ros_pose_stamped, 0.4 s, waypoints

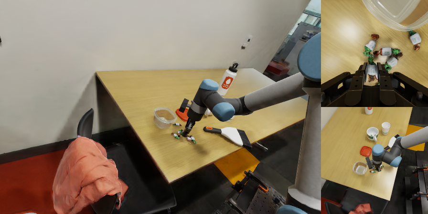R 545 -102 53, 0 1 -100, 40 -92 -1, 18. Camera 296 644 661, 42 -71 -56, -71 -64 29
pose: {position: {x: 0.5448, y: -0.1018, z: 0.0526}, orientation: {x: -0.979, y: -0.203, z: 0.001, w: 0.004}}
gripper: {position: 0.0184}

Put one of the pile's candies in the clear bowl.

pose: {position: {x: 0.6499, y: -0.0947, z: 0.1356}, orientation: {x: -0.944, y: -0.331, z: 0.001, w: 0.004}}
gripper: {position: 0.0000}
